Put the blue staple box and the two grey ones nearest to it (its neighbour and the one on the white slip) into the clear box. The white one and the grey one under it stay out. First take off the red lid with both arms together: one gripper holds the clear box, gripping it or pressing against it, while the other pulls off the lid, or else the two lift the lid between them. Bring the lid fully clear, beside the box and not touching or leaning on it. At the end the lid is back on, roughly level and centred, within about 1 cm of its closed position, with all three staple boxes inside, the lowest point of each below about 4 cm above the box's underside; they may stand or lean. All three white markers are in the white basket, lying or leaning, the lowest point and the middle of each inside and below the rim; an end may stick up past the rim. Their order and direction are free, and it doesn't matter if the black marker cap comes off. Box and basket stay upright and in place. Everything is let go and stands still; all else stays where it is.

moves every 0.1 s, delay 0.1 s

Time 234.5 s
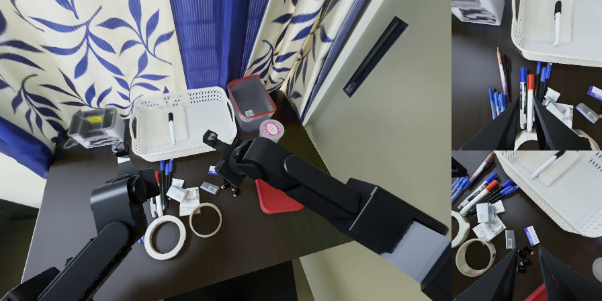C560 R493622303454585527549499587034e587596262 L441623294484585550595499533023e405600215

R487511473497493498500 L491513487496500501500
R490509478498495498500 L491511489496499501500
R493510488e497499502 L490509497
R494510494e498498503 L491510501
R497512498 L492510501
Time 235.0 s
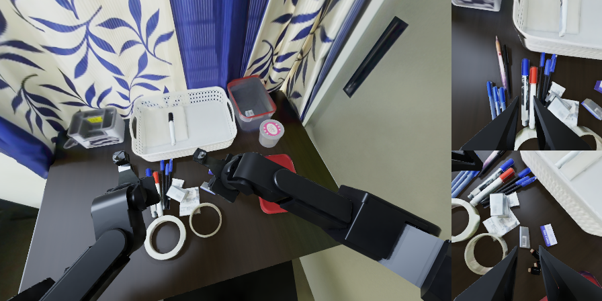C560 R488627294455587521541499591034e585598262 L441628290485587548594498533023e404599211

R499508502 L493508501
R499508501 L494508500
R498507500 L494507501
R498507500 L494507500
R497507500499499500500 L495507501
